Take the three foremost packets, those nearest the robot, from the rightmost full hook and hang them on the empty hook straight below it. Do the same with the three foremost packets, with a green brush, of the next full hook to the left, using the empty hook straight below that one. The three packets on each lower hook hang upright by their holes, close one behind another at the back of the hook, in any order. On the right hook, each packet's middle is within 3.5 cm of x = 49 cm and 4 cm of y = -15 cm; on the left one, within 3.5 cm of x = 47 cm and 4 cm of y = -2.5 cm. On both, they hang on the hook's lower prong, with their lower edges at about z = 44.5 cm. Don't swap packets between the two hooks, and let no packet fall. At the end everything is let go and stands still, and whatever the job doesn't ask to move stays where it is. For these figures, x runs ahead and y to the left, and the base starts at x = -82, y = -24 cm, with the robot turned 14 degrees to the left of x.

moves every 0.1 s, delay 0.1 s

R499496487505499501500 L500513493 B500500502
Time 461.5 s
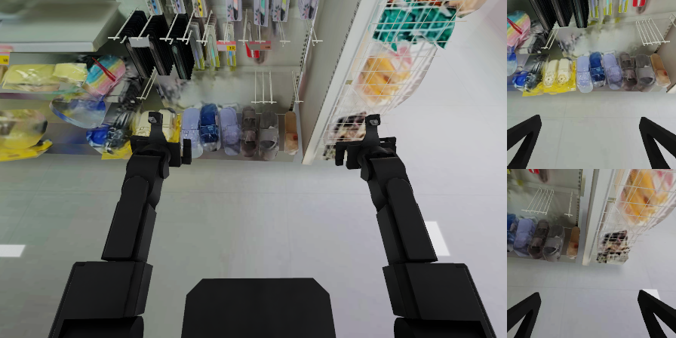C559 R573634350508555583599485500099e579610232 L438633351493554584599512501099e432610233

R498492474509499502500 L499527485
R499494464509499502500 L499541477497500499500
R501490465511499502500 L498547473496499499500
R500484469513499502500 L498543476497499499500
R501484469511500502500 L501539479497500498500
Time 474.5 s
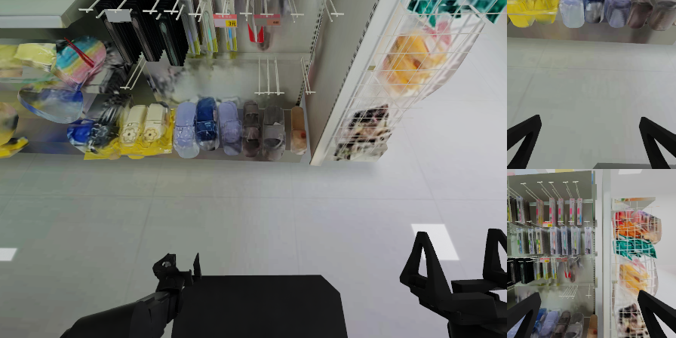C559 R571579274497467594600500503099e579571155 L439711289499553585600500501099e436609236

B520504500
B521504500
B521504500
B521504500
B521504500
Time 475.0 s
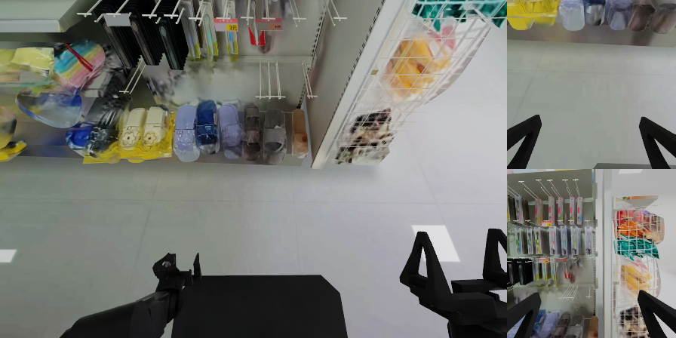C559 R572571275495467594600500505099e583563156 L441704288498553585600500503099e439601235

B521504500
B521504500
B520504500
B520505500
B520505500
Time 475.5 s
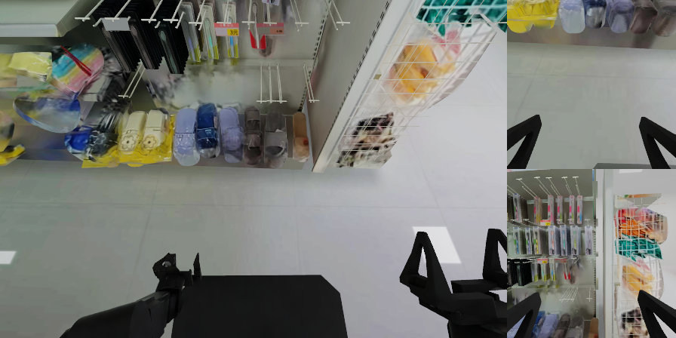C560 R571576271495467594600500505099e580569152 L439709284498553585600500502099e437606231

B520505500
B521504500
B521504500
B521504500
B521504500
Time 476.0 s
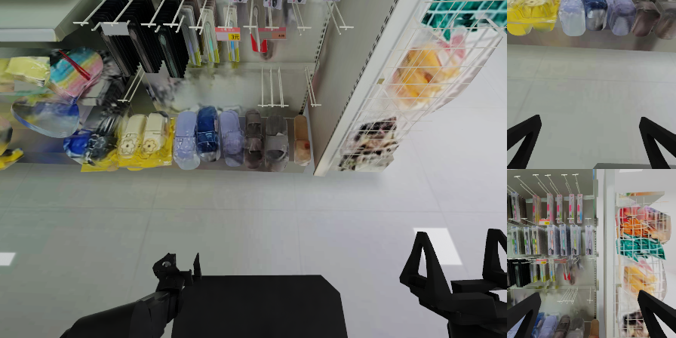C560 R570578272496467594600500504099e579570153 L439710286499553585600500501099e436608233

B521504500
B521504500
B521504500
B520504500
B520504500
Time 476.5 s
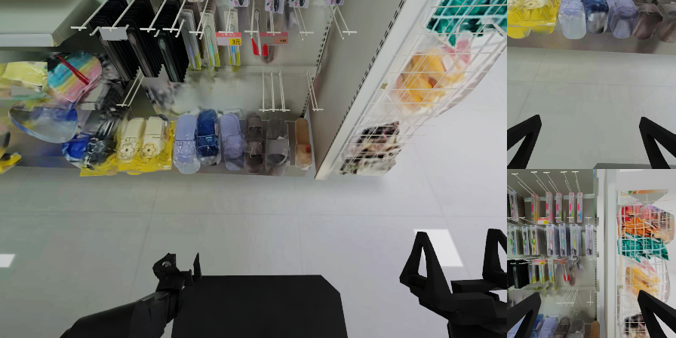C560 R573577273497467594600500504099e581569153 L441709288499553585600500501099e438607234

B520504500
B520504500
B521504500
B521504500
B521505500
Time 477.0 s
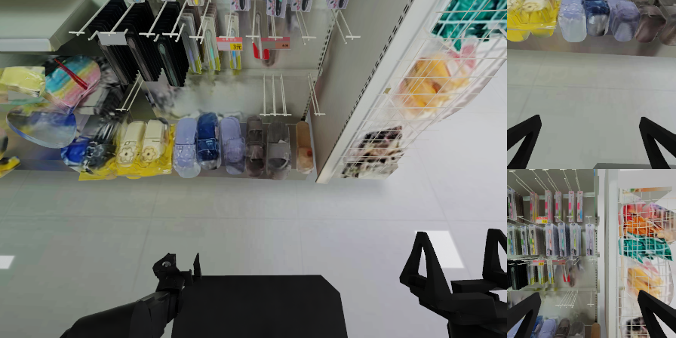C559 R571578273496467594600500504099e580570154 L440710287499553585600500502099e437608234

B521505500
B521505500
B521504500
B521504500
B520504500
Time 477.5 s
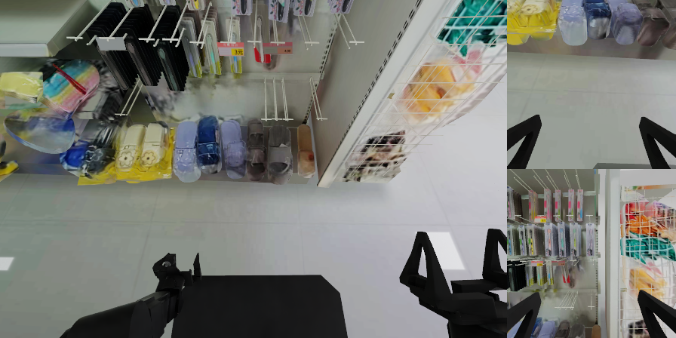C560 R566577270497467594600500503099e574569151 L435709286499553585600500501099e432606233

B520504500
B520504500
B520504500
B521504500
B521504500
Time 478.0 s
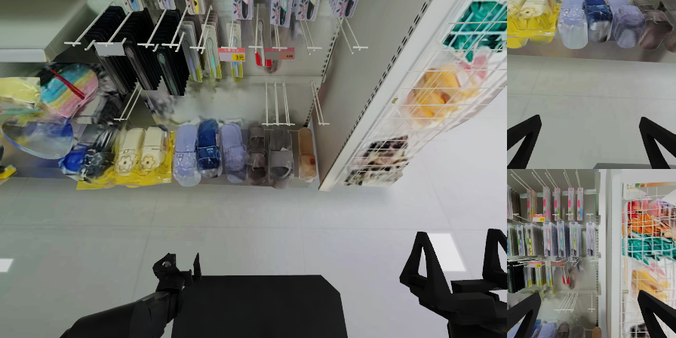C560 R572577270496467594600500504099e581569151 L440710284499553585600500502099e437607231

B521504500
B521504500
B521504500
B521504500
B521505500
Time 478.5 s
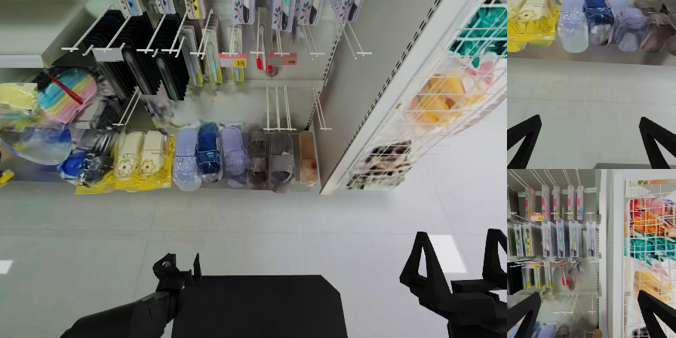C560 R570578271497467594600500503099e577570151 L438710286500553585600500500099e435607233

B520505500
B520505500
B520504500
B520504500
B521504500
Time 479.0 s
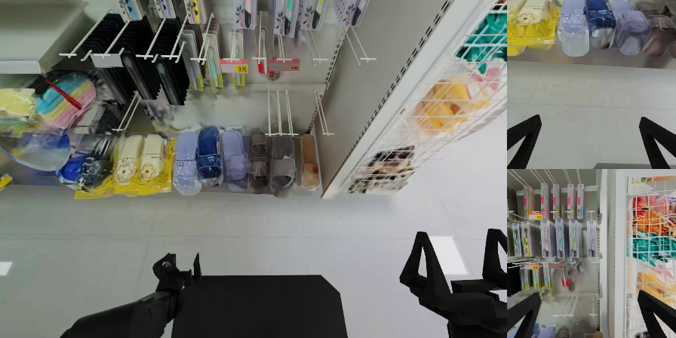C559 R571576271497467594600500503099e579568152 L440709287500553585600500500099e436606234

B521504500
B521504500
B521504500
B521504500
B521504500
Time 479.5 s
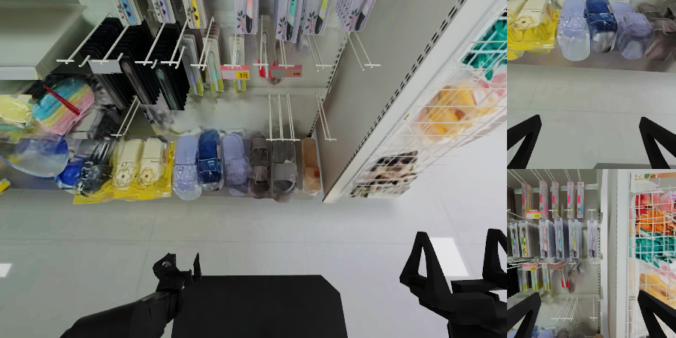C560 R571582273496467594600500504099e579575154 L439715287499553585600500501099e436612234

B520504500
B520504500
B520504500
B520504500
B521504500
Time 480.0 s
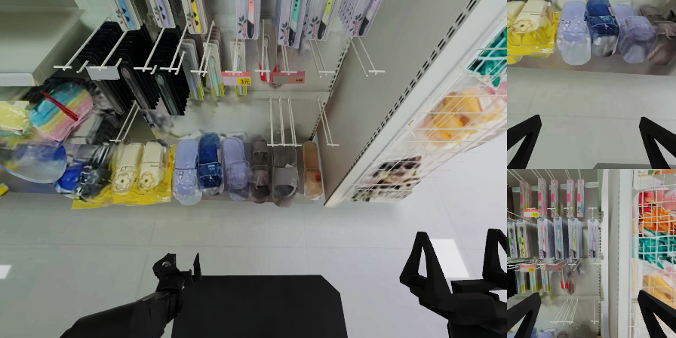C560 R571578271496467594600500504099e579570152 L439710286499553585600500501099e436608233

B521505500
B521505500
B521505500
B521504500
B521504500
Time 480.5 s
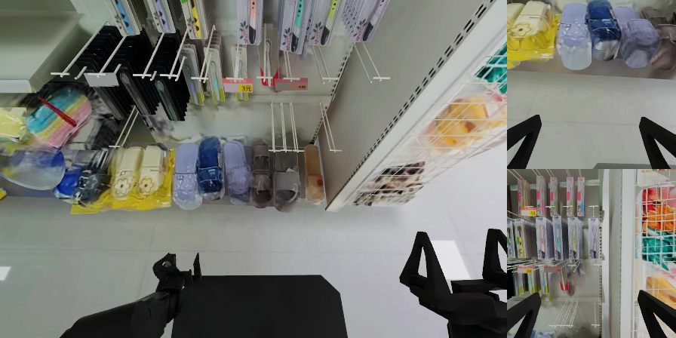C560 R570578271497467594600500504099e578571152 L438711286499553585600500501099e435608233

B521504500
B520504500
B520504500
B520504500
B520504500
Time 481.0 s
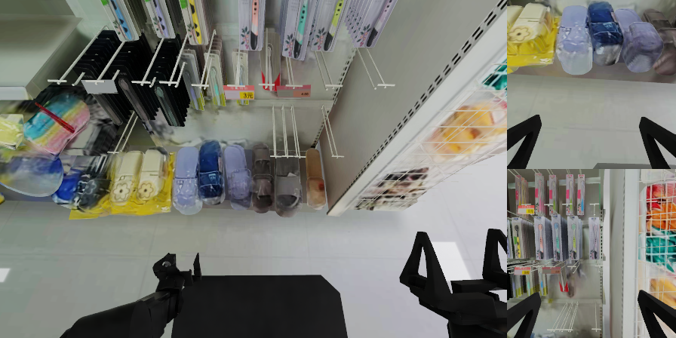C560 R571581271496467594600500504099e580573151 L439714285499553585600500501099e437611232

B521504500
B521504500
B521504499
B521504500
B521504500
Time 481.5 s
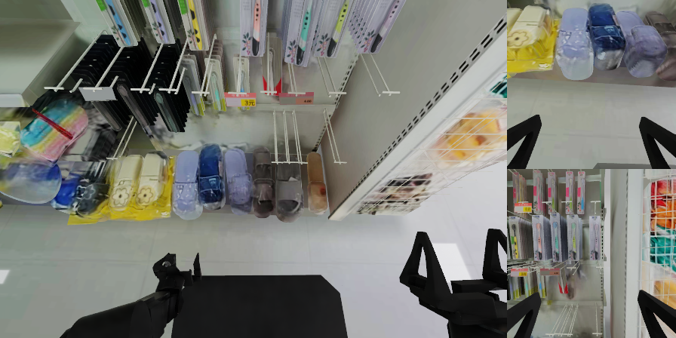C560 R569577274496467594600500504099e578569155 L438710289499553585600500502099e435607235

B521504500
B521505500
B520505500
B520505500
B520504500
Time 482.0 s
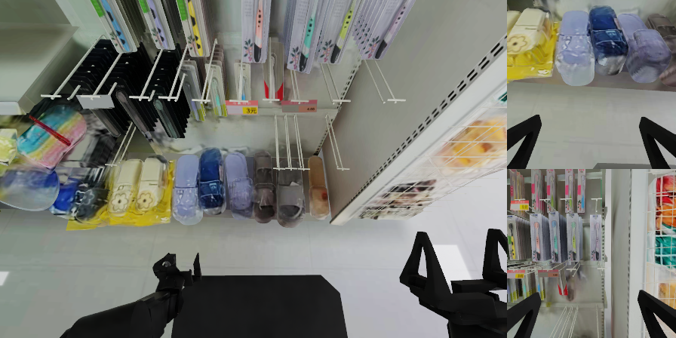C560 R575578271496467594600500504099e584570152 L443711285499553585600500502099e440608232

B520504500
B521504500
B521504500
B521504500
B521504500
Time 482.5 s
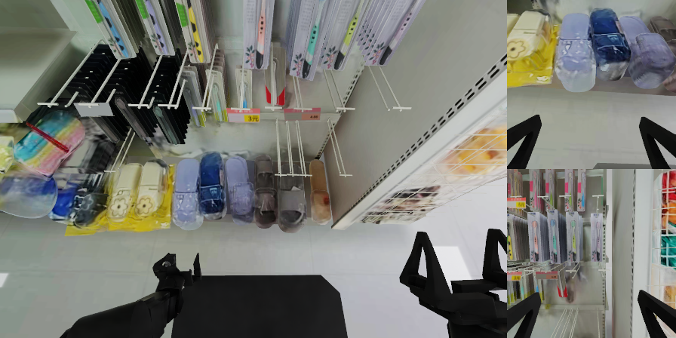C560 R568578271496467594600500505099e577570151 L436711284498553585600500502099e434608231

B521504500
B521504500
B521504500
B520504500
B520504500
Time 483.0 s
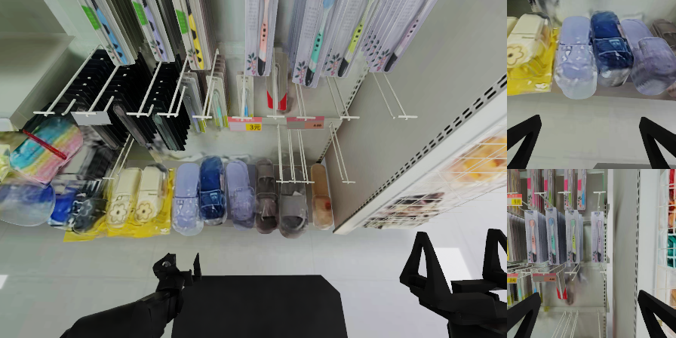C560 R575578275496467594600500505099e584570156 L443710288498553585600500502099e441608235

B520504500
B520505500
B521505500
B521505500
B521504500
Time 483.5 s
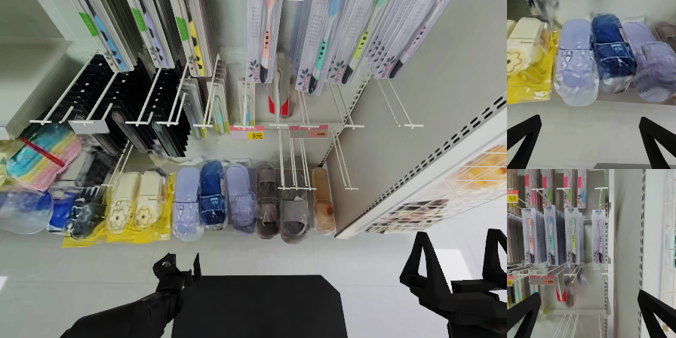C559 R569577274497467594600500503099e576569154 L438709290500553585600500500099e434606236

B521504500
B521504500
B521504500
B521504500
B520504500
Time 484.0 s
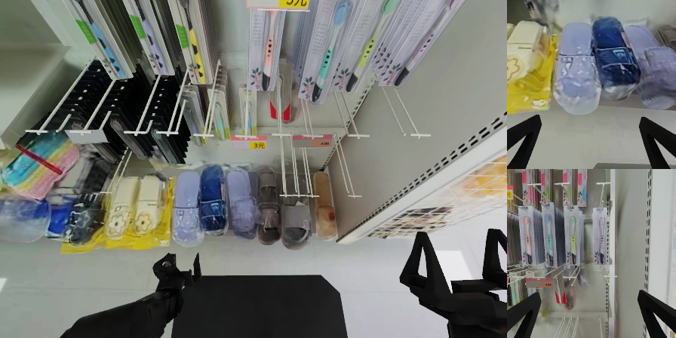C560 R570578272497467594600500503099e578570153 L438710287499553585600500501099e435608234

B520504500
B520504500
B520504500
B521504500
B521504500
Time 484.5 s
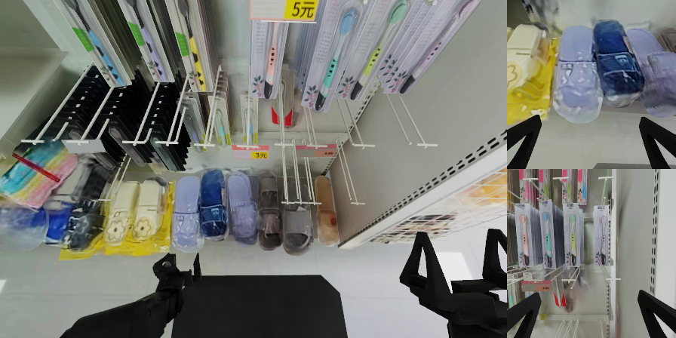C560 R570580271496467594600500504099e579572152 L438712285499553585600500501099e436610232

B521504500
B521504500
B521505500
B521505500
B520505500
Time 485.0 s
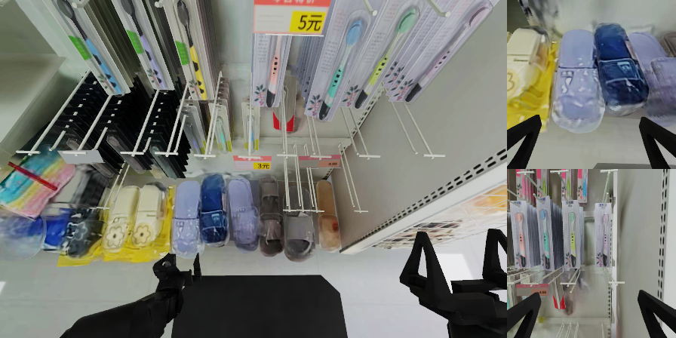C560 R571572272496467594600500504099e581564153 L440704286499553585600500502099e437602233

B520504500
B520504500
B516503500
B511502500
B506502500
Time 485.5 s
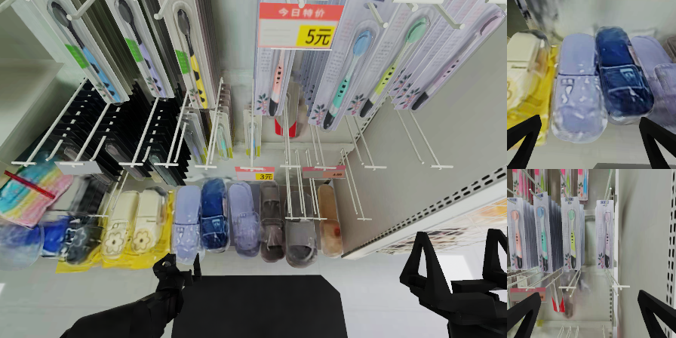C560 R570580270496467594600500504099e579572150 L438712284499553585600500501099e436609231

hold
hold
hold
R506485514500500500489
R512469528500500500489
R514450536505499498482
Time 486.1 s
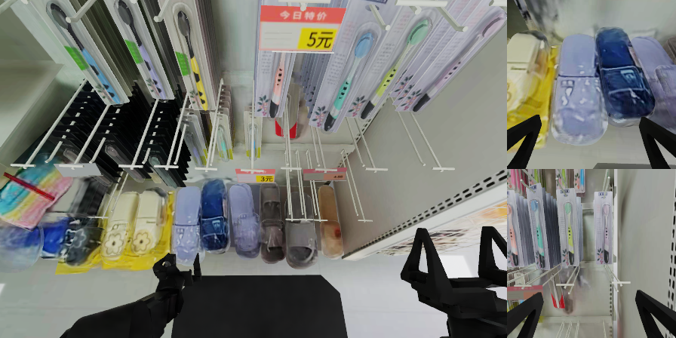C560 R572580273498471596600502503091e580574152 L439712284499553585600500501099e436609231

R512447537506499498488
R509460534505499499487
R506467532505499499494
R505478526503499499500
R504481527503499499500
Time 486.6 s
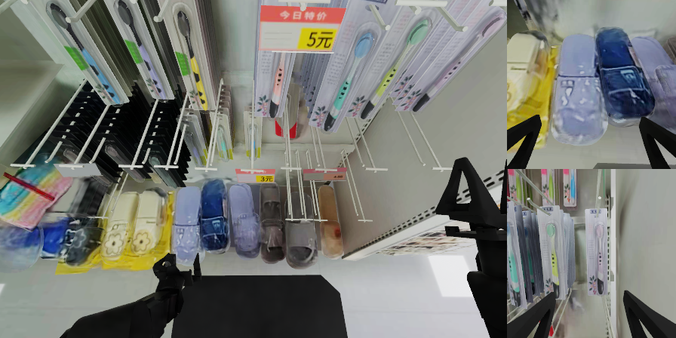C560 R578564291497468595600501503069e590586169 L439712284499553585600500501099e436609231

R505485531
R504488528
R503494529
R502500531
R503497532
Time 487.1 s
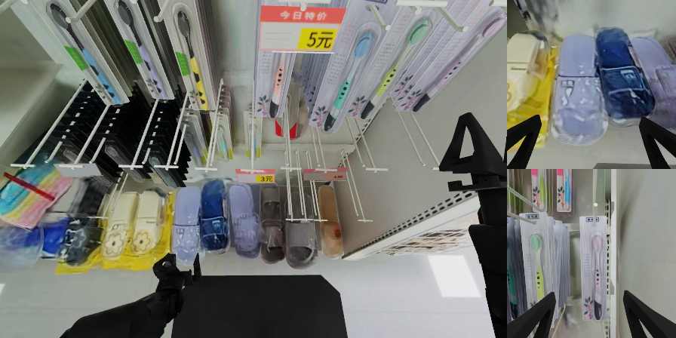C560 R580558305497466594600500503069e594595185 L439712284499553585600500501099e436609231

R502498519
R501502515
R500502515
R501499517
R501498513
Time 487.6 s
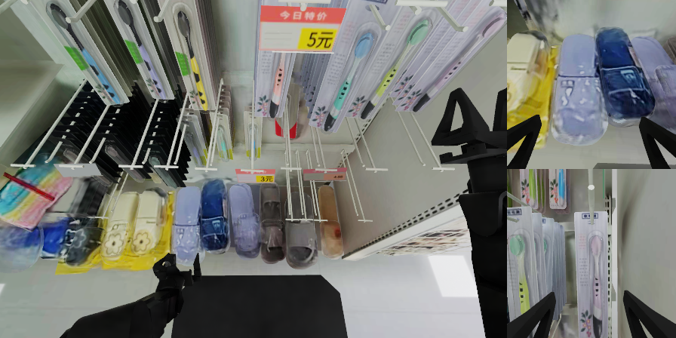C560 R581557314497466594600501503069e596599197 L439712284499553585600500501099e436609231

R501501511
R500501509
R500501509
R500500509
R501500509
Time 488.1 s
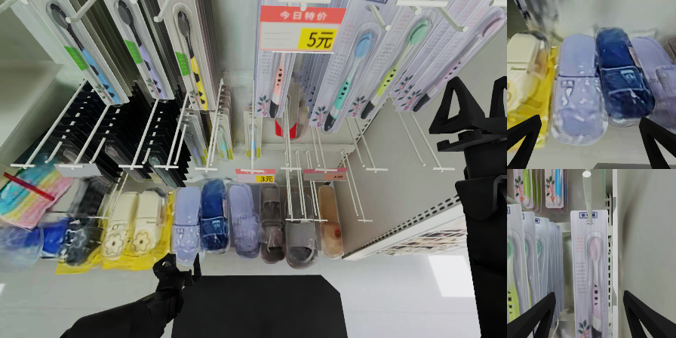C560 R581556319497466594600501503069e596600202 L439712284499553585600500501099e436609231

R501500506
R500501503
R499501502
hold
hold
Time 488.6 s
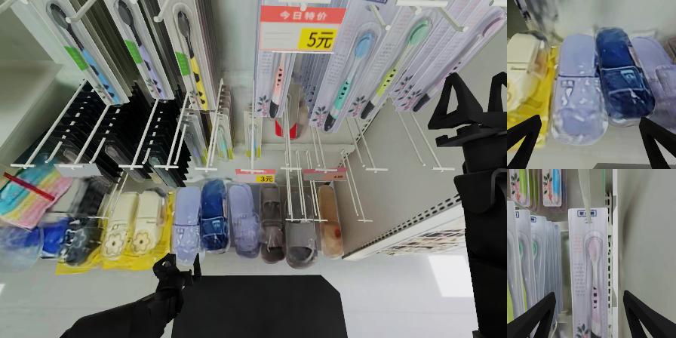C560 R581556321497466594600501503069e597600205 L439712284499553585600500501099e436609231

hold
hold
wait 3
R499499514500501500500
R499498528500503500500
R499497532
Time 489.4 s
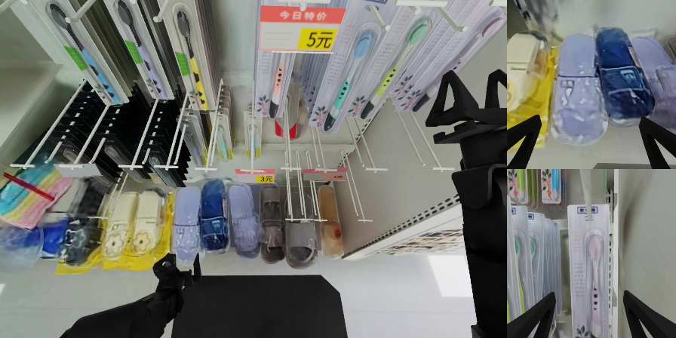C560 R581556324498467594600500502069e597601208 L439712284499553585600500501099e436609231

R499501527
R499507518
R498506514
R498503508
R497503505
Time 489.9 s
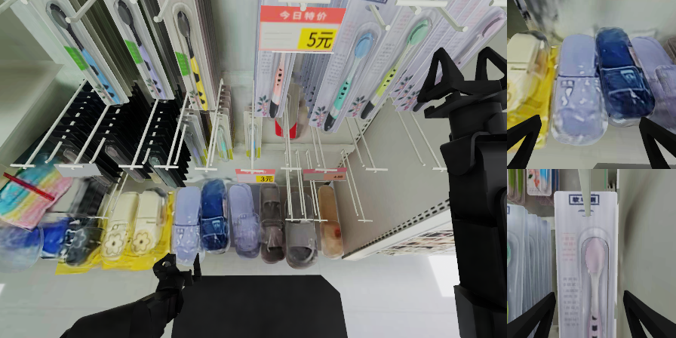C560 R582555335499466594600499501069e597602220 L439712284499553585600500501099e436609231

R497503501500500501477
R497503500500500501477
R498502500500500502488
R498502500500500502492
R498502500500500502492
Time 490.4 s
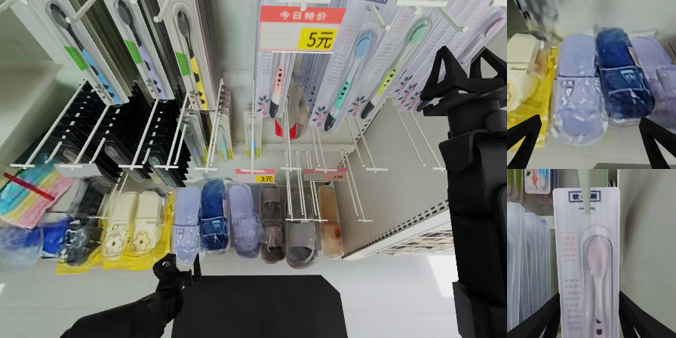C560 R582555336499466594600499501055e597602221 L439712284499553585600500501099e436609231

R498502500500500502492
R501499499
R504497499
R505497490
R506497480
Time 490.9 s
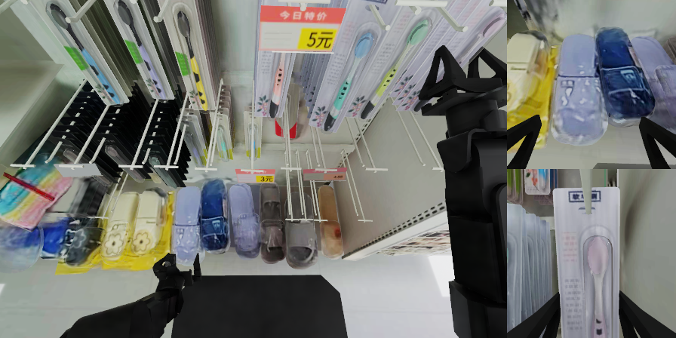C560 R582555336499466594600501501055e596602220 L439712284499553585600500501099e436609231

R504497467
R501497460
R500497465
R500497465
R500497463
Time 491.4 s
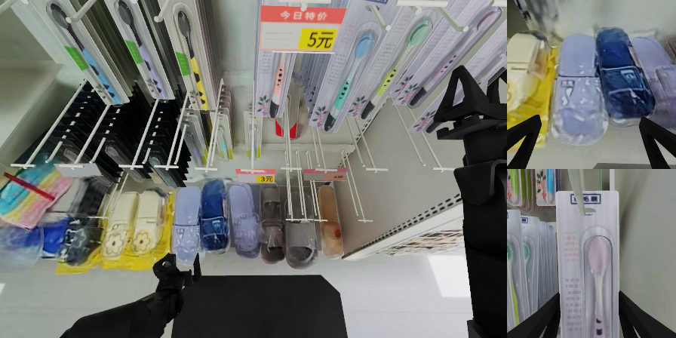C560 R583555322500466594600501501055e596601206 L439712284499553585600500501099e436609231

R500497463
R499497464
R499496462
R499497463
R499502464
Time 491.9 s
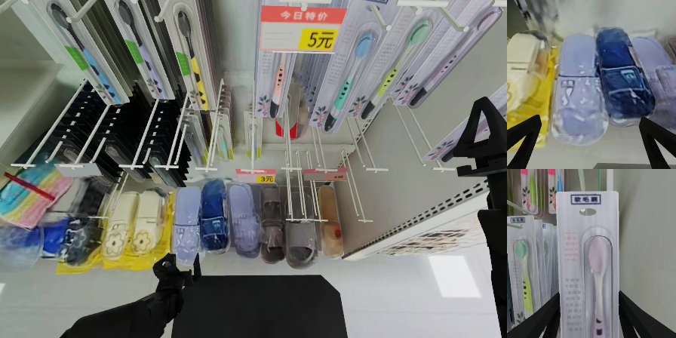C560 R583556305499467594600500501055e595595188 L439712284499553585600500501099e436609231

R499505464
R501520475
R503531488
R505530498
R505536501497501500490
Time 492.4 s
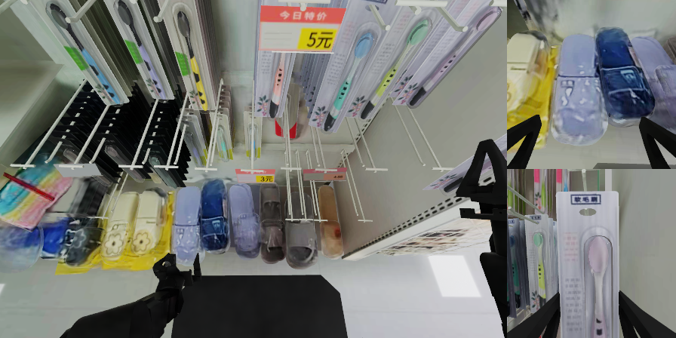C560 R583563294499464593600500501055e591589172 L439712284499553585600500501099e436609231

R502539502
R503543503
R503543504
R503542504
R503540505
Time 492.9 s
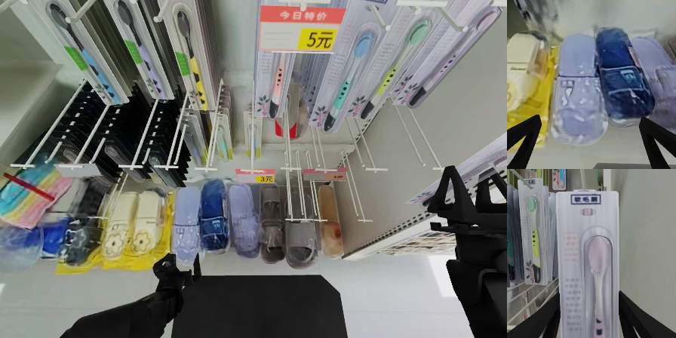C560 R585580295499465594600499501055e589590172 L439712284499553585600500501099e436609231

R503540505
R503540504
R503540504
R503541505
R503541505
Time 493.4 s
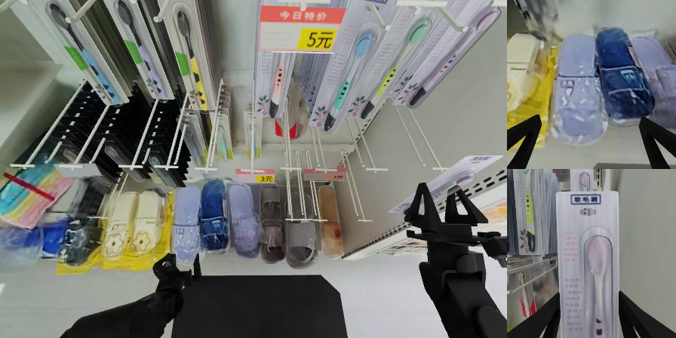C560 R586598296499465594600499501055e587593176 L439712284499553585600500501099e436609231

R502538504
R501526503
R501521502
R500517502
R500519503
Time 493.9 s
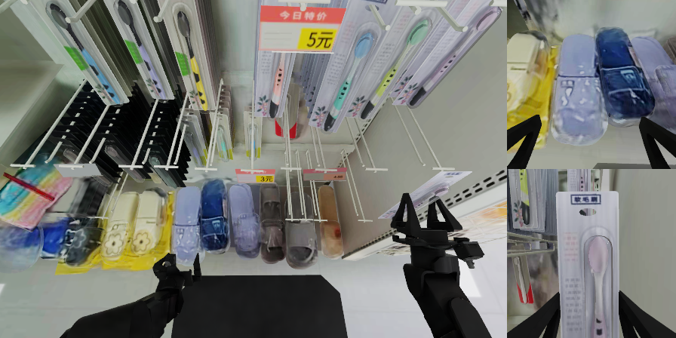C560 R587612297499466594600500501055e587596181 L439712284499553585600500501099e436609231

R500516502
R499513502
R499510502
R499508502
R499507501
